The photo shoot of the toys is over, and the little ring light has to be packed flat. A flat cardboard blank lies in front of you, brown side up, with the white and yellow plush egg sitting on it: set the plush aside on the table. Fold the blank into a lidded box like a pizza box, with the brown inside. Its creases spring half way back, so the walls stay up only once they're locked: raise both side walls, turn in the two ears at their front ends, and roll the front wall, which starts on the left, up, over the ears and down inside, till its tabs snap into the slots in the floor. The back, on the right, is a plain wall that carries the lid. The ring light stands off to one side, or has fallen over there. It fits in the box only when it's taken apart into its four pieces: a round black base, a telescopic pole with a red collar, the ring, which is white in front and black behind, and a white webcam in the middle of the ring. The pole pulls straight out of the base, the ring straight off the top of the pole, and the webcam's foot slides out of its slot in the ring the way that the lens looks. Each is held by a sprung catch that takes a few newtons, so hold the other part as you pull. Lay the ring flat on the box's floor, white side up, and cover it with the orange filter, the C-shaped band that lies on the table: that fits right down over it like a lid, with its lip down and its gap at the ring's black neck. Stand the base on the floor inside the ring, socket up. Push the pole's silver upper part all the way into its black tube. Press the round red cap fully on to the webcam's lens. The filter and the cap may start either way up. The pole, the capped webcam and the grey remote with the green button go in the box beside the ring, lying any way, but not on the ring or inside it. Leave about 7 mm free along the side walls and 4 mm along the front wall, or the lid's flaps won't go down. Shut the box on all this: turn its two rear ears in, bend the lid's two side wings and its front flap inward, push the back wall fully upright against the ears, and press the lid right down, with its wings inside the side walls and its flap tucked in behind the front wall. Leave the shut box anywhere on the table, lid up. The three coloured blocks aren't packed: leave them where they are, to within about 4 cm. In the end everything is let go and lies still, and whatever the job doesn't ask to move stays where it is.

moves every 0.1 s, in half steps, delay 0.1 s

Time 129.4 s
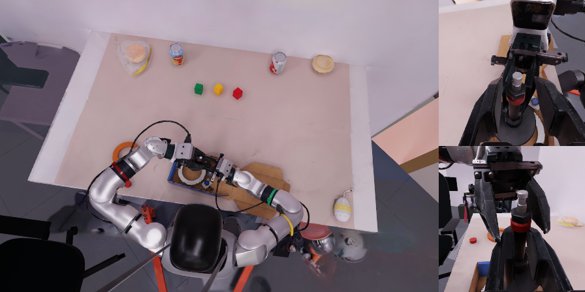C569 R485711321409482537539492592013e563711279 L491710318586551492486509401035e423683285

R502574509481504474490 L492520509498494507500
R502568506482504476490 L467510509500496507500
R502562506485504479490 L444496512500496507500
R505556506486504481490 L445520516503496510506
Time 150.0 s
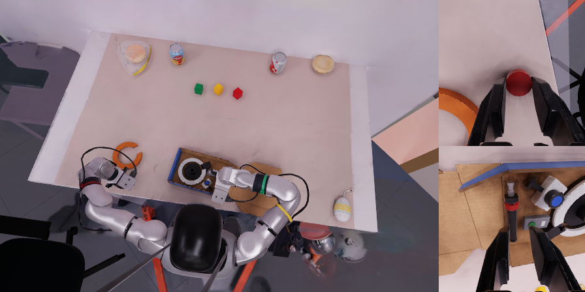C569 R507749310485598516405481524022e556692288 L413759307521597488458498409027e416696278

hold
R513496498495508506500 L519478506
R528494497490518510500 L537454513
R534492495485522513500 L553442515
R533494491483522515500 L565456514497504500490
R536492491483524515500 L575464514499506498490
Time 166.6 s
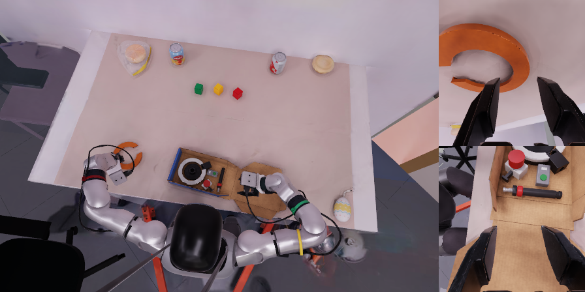C569 R524745304430571508512500599050e573691263 L400753330482593531413500450041e417690279

L492502496
L492502496
L494502495
L498502497
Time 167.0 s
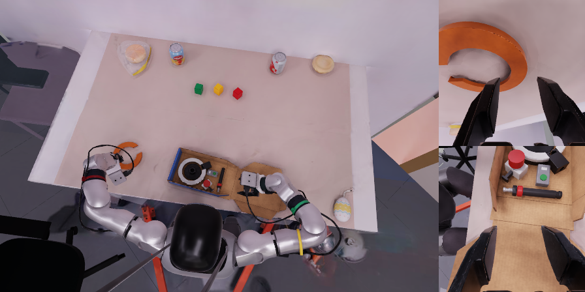C569 R524745304430571508512500599050e573691263 L399752330481593531413499450041e418690279

L498502497
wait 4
L498510504
L498518507501498502500
L493520508
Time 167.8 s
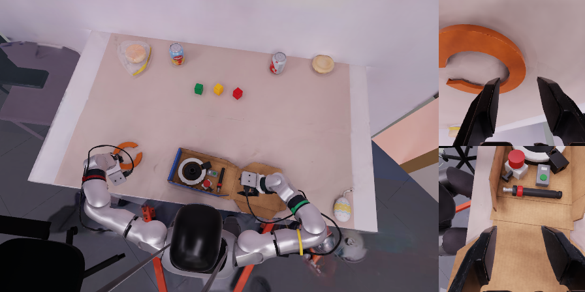C569 R524745304430571508512500599050e573691263 L399754330481593530413498450041e418691280

L496510508
L499508508
L496510508
L496516508
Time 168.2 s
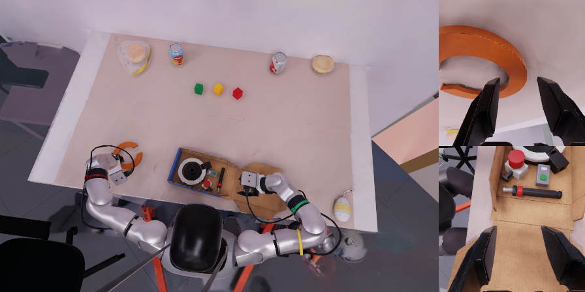C569 R524745304430571508512500599050e573691263 L398756331480593530414498449041e418692281

L493514508
L494510505
L495504504
L497500502
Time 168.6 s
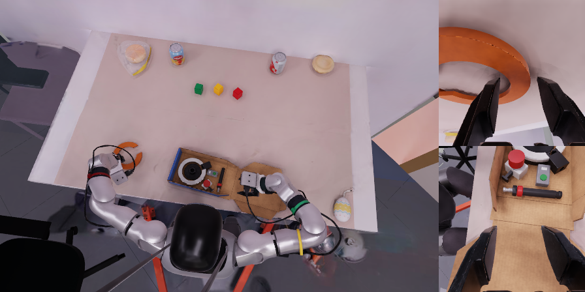C569 R524745304430571508512500599050e573691263 L398759332480593530414498449041e419694283

L498500501500498500460
L498500501500498500460
L498500501500498500473
L500500500500500500479
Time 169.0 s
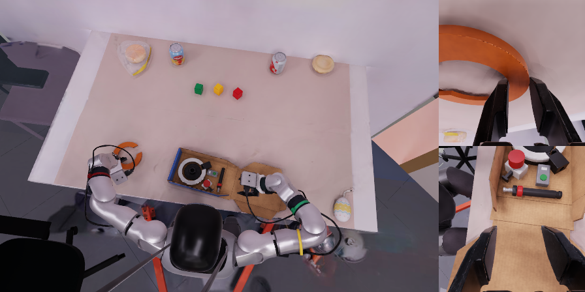C569 R524745304430571508512500599050e573691263 L398759332480593530414498449021e419694283

L500500500500500500479
L501500502500500500479
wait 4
L513462498
L526424495
L560428490502506496490
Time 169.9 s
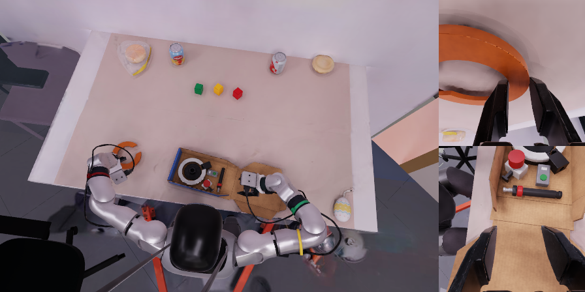C569 R524745304430571508512500599050e573691263 L397755332478593530415496448021e419693282

L579454486499508496490
L577476486499508496490
L584478493504508495490
L584480490505508496490
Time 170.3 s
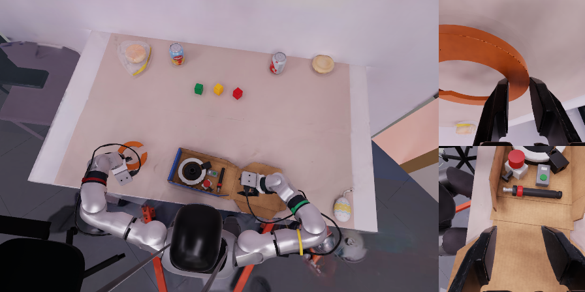C569 R524745304430571508512500599050e573691263 L407747328479593529413496450021e416687276

L586482489505508496490
L592482489504508495490
L590482488505508496490
L589480489505508496490
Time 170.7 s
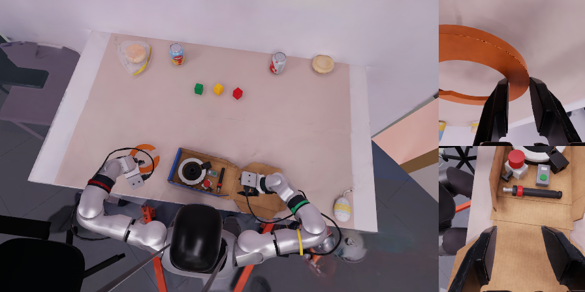C569 R524745304430571508512500599050e573691263 L421745325480593530411496454021e415686273

L588482487505508496490
L589484489505508496490
L590488488504510495490
L589490489502510496490
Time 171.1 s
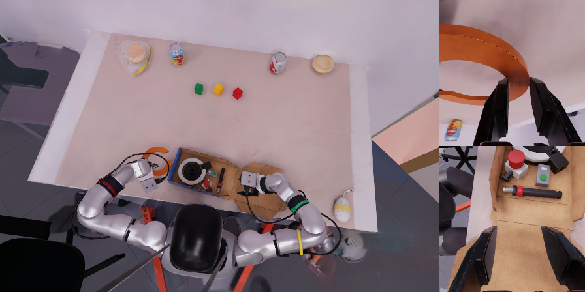C569 R524745304430571508512500599050e573691263 L434744322481593531410496457021e416686274

L589492489503510498490
L586492489505510496490
L582494489505508496490e519522539
L571494492505506496490e521522539
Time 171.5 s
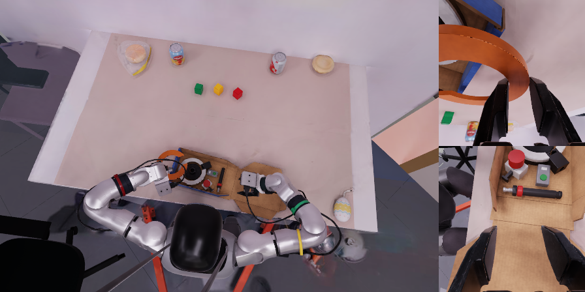C569 R524745304430571508512500599050e573691263 L448744320483593532407496462021e419687281

L566492496505506496490
L550486503508504497490
L532490503508504497490
L527492503506504498490
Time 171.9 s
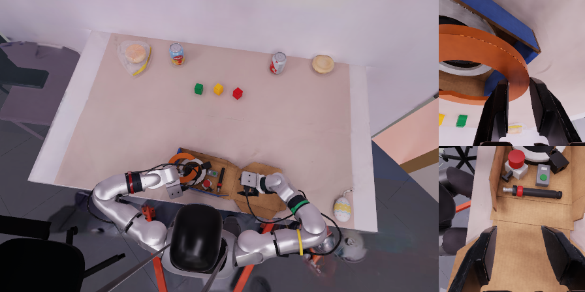C569 R524745304430571508512500599050e573691263 L458744318485594531407496464021e423691287

L528494504506504498490
L531496505506504498490
L524494505508502497490
L522494503506502498490e515488514
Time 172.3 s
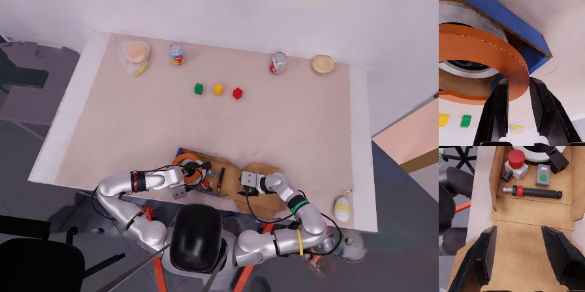C569 R524745304430571508512500599050e573691263 L462745318485594532406497465021e425692290

L521496502e517484513
L524500499
L518506494
L515500497
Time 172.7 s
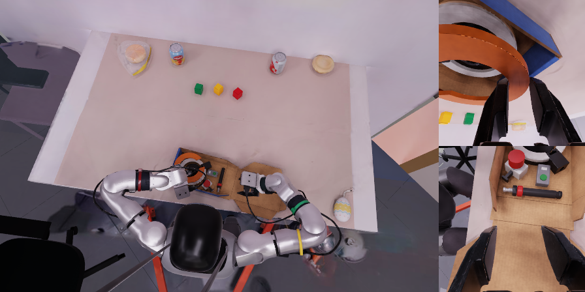C569 R524745304430571508512500599050e573691263 L464745318484593533406496465021e428690292

L510496500
L510494500
L510494500
L508494501
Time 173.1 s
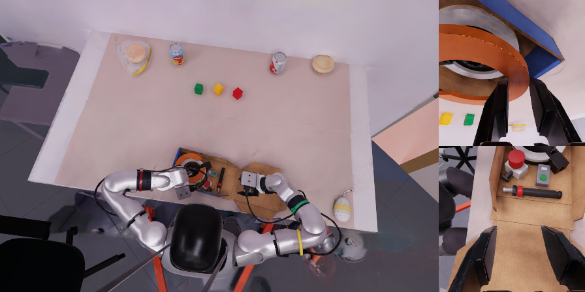C569 R524745304430571508512500599050e573691263 L465745318484593533407497464021e428691292

L508494501
L507494502
L503496500
hold
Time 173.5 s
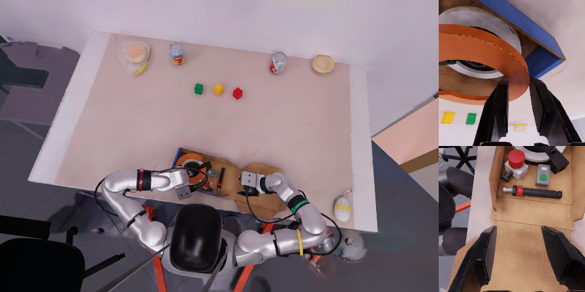C569 R524745304430571508512500599050e573691263 L465745318485593534406497465021e428690292

hold
hold
hold
L498514501
L500524500
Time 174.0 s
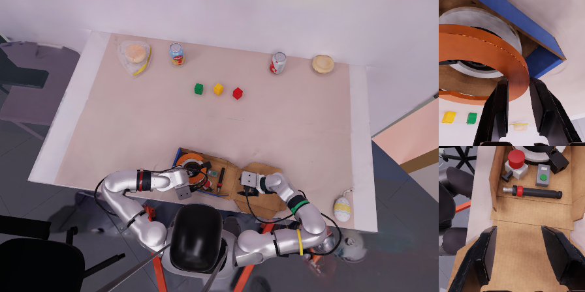C569 R524745304430571508512500599050e573691263 L466745318486593534406498466021e428691292

L500530500
L498520501
L498516501
L498518501
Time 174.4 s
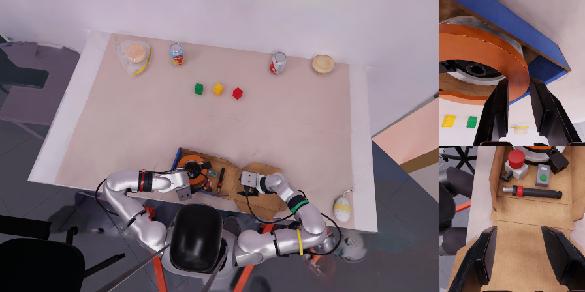C569 R524745304430571508512500599050e573691263 L466748317486593534406498466021e429692293

L497522500e508498507
L498520501e508496507
L496522498
L496520495
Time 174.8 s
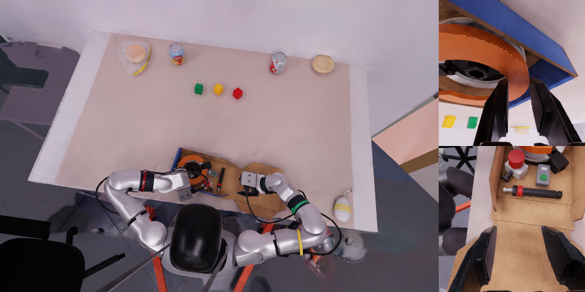C569 R524745304430571508512500599050e573691263 L466750318486593535406499466021e430692294

L496512498
L497506500
L497506500
L497506500
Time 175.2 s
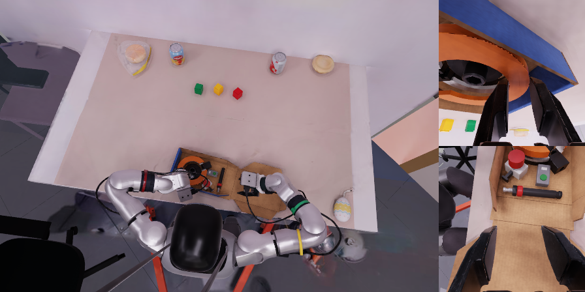C569 R524745304430571508512500599050e573691263 L466752317486593534406498466021e430693294

L497506500
hold
hold
hold
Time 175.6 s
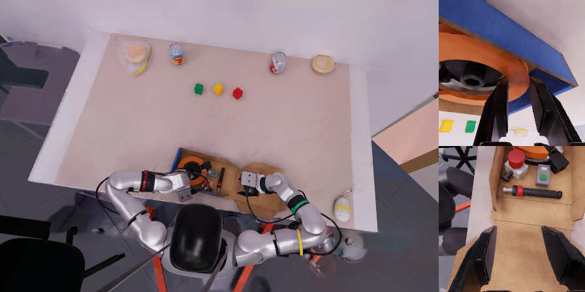C569 R524745304430571508512500599050e573691263 L466752317486593534406498466021e430693294

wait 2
L500500503502496499490
L500502503502492499490
L500504503502492499490
L498508501
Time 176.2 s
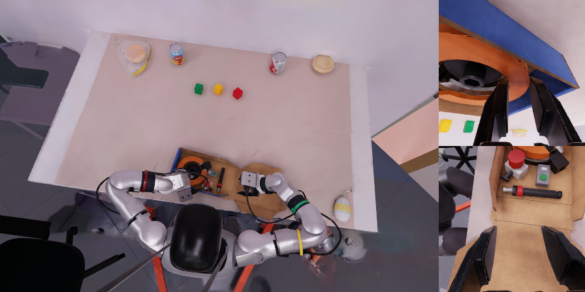C569 R524745304430571508512500599050e573691263 L466753317486593534407499464021e430694294

L498510501
L498510501
L500510503
L498510501
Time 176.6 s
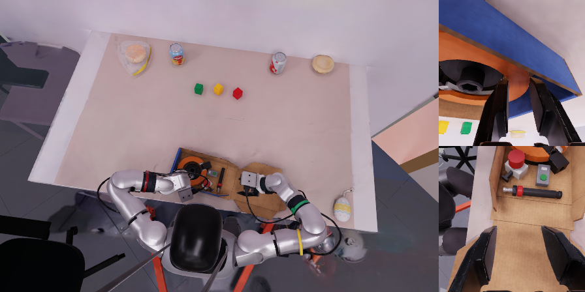C569 R524745304430571508512500599050e573691263 L466755317485593534407499463021e431695295

L500508500
L500504500e506494505
L500504497e505494504
L498504494
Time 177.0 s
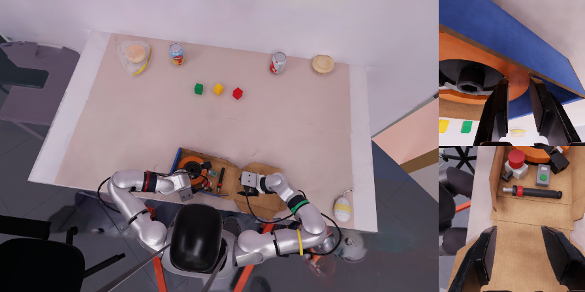C569 R524745304430571508512500599050e573691263 L466755318485592535407499463021e431695295

L496504495
L496504495
L496504495
L498504494
R484494492497506485500 L498502497497500502514
R465488483493510470500 L497500500497500502508
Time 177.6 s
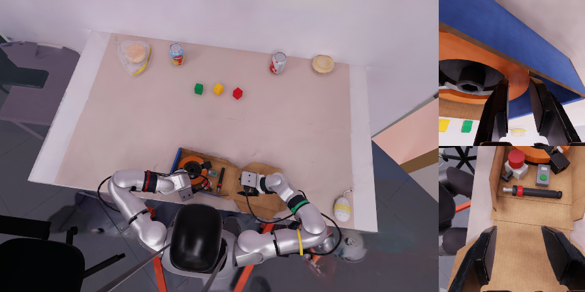C569 R524745304430571508512500599050e573691263 L466755318485592536407499463021e431695295

R454484474490514460500 L498500497497500502505
R456488468488516457500
R462492466488516457500 L500468500
R472494469489514461500 L500446500
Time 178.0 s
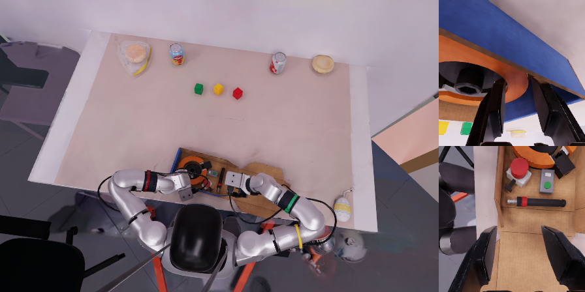C569 R515741302448585511519499598050e570687269 L465755318484592535407498462028e431694295

R481496474489512468500 L503438498
R493500483493510480500 L505462494
R501500494496508491500 L505476496490492490500
R504500502 L504480499483482483500
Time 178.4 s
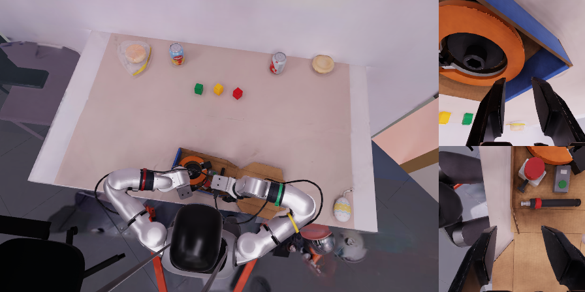C569 R510741298463592508523500597050e564684279 L465747319484592535407498462028e430689294

R501498504 L505480504478474477504
R499496506 L508484507477472472500
R499496506 L508486507476472471506
R500498503 L508488504474470472500e493490490
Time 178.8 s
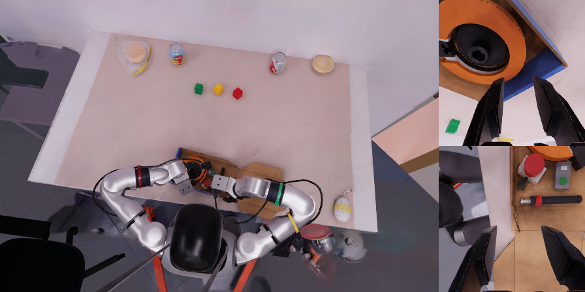C569 R511741298464593508525501597050e564684279 L465745319492598520414503449032e428688292

L509488506474470472500
L508488504474470472500
L505490504474470472505
L509484506476470471505
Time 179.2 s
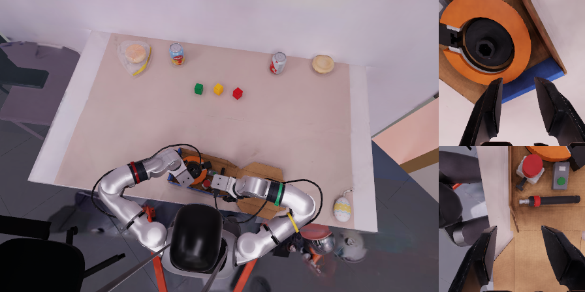C569 R511741298464593509525501597050e564684279 L465745319504600504425506434036e427688291

L510482507477470469505
L509482508476470471500
L509482508476470471500
L510480510476470468500
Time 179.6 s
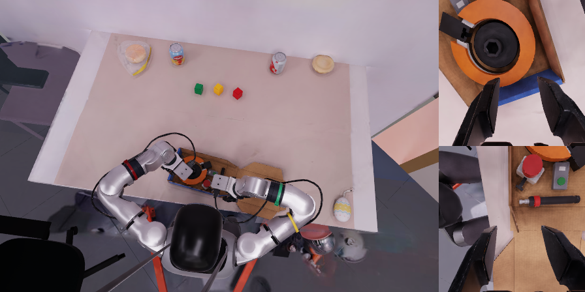C569 R511741298464593509525501597050e564684279 L466744320519598492439505421041e426689290

L513480508476470468506
L513478510476470468506
L513476510477470469506
L514476512477470469500
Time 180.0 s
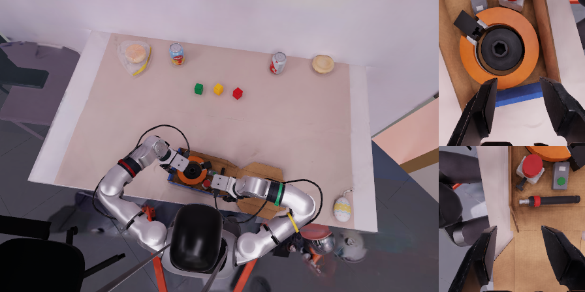C569 R511741298464593509525501597050e564684279 L466743321536591482456500410047e425691290

L512480509486480478500
L510482507495490486500
L509484506500498493500
L508486504501498494500
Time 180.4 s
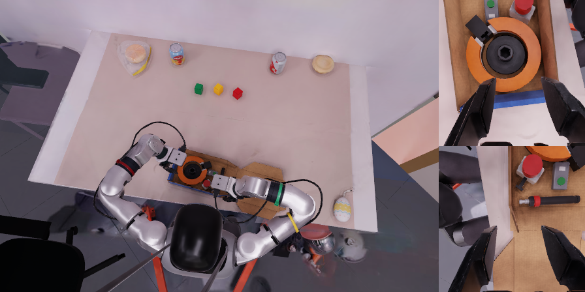C569 R511741298464593509525501597050e564684279 L467742321546586479465496406049e425693290

L506486505501498494500
L506486505502498493500
L505490504
L502492503
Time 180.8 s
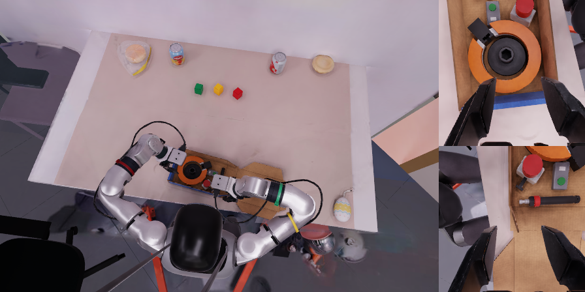C569 R511741298464593509525501597050e564684279 L467741321548585479465496406049e425693290

L501496502
hold
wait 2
R500530503
R500560507
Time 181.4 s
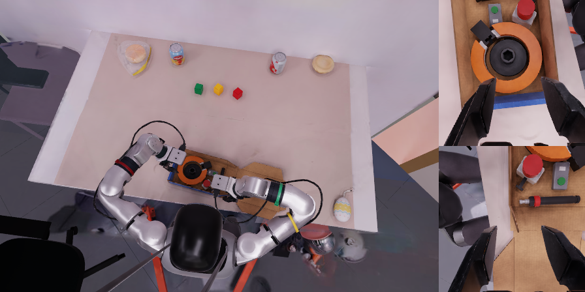C569 R511741298464593508525501597050e564685279 L467741322549585480466497406049e425692290

R500552507
R505538521
R507534530
R511530549
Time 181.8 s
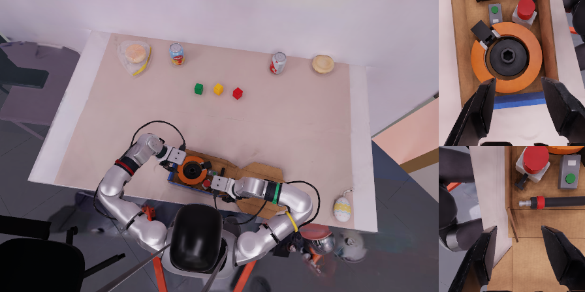C569 R511749299464593508525501597050e563689281 L467741322549585480466497406049e425692290

R512516563
R518482569
R522454566
R518452549
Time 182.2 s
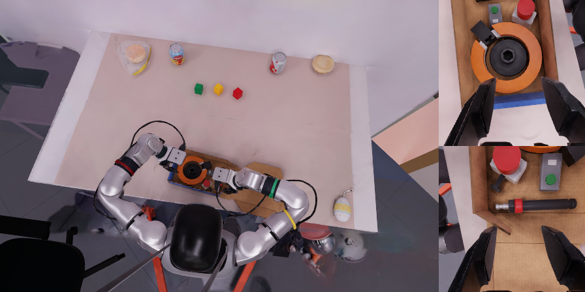C569 R512750308463593507524502597050e561691283 L467741322549585480466497406049e425692290

R523470555
R529484566
R530488575
R526508565 Le504490502
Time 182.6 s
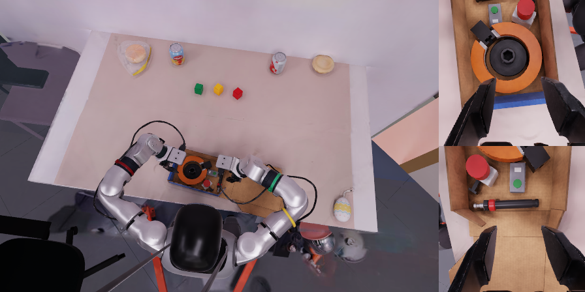C569 R515745318463593507525502597050e560688284 L467741322549585480466497406049e425692290

R524524559 Le504490502
R514542532
R510550507 L498508497
R501534484 L526502488
